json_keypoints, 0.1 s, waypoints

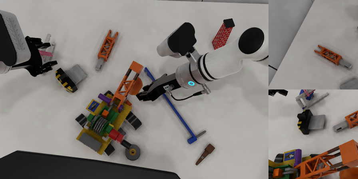R 372 -74 57, 8 61 -79, 74 -57 -37, 26. L 449 163 140, 49 -40 -77, -87 -31 -39, 40. Camera 97 -34 756, 38 -2 -93, -4 -100 0
{"right": {"points": [362.5, -147.0, 152.0, 355.0, -61.0, 65.6, 388.5, -86.9, 48.9]}, "left": {"points": [389.4, 211.5, 232.5, 422.5, 154.1, 128.1, 474.5, 172.6, 151.7]}}

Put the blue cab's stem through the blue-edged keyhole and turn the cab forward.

{"right": {"points": [362.0, -146.6, 152.7, 354.4, -61.0, 66.0, 387.9, -86.4, 49.7]}, "left": {"points": [409.7, 280.4, 198.8, 453.6, 214.0, 104.2, 491.9, 258.7, 109.1]}}
